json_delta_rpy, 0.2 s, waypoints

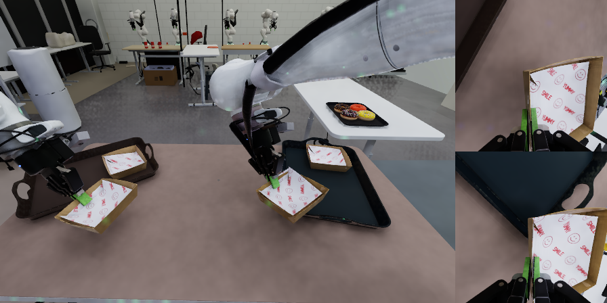R 440 -160 91, -45 -35 -82, -65 -50 57, 7. L 376 346 88, -18 -53 -83, -26 -79 56, 7. Camera 12 -30 493, 82 0 -57, 0 -100 0

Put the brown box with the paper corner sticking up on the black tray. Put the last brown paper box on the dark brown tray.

{"right": {"position": {"x": 11.9, "y": -18.0, "z": 0.1}, "rotation": {"roll": 0.0, "pitch": 0.0, "yaw": 0.2}, "grip": 0.09}, "left": {"position": {"x": 19.9, "y": 27.3, "z": 0.0}, "rotation": {"roll": -0.3, "pitch": 0.3, "yaw": -0.2}}}
